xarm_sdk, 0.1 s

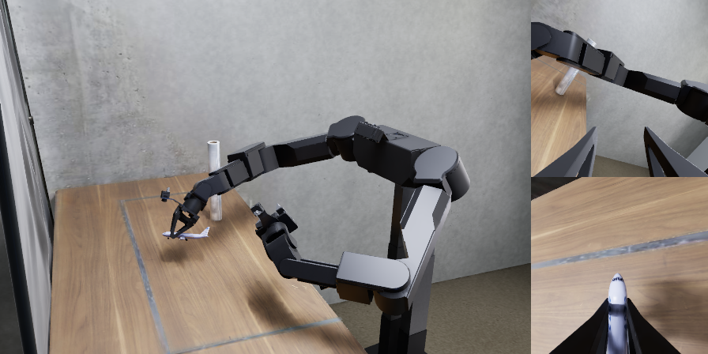R 716 -302 103, 68 15 -72, -16 -93 -34, 15. L 496 -55 232, -34 -92 19, -71 38 59, 45. Base. Camera 1170 1184 852, -44 -83 -34, -88 47 0
right.set_servo_cartesian([716.2, -301.9, 102.6, -154.5, -37.3, -26.1])
right.set_gripper_position(129)
left.set_servo_cartesian([495.9, -55.3, 231.7, 72.4, -51.4, -6.2])
left.set_gripper_position(381)
base.move(0.0, 0.0, 0.0)

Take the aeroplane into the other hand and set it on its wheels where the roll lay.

right.set_servo_cartesian([737.2, -312.9, 92.6, -159.5, -35.3, -25.3])
right.set_gripper_position(0)
left.set_servo_cartesian([495.4, -55.4, 230.1, 72.4, -51.3, -6.2])
left.set_gripper_position(386)
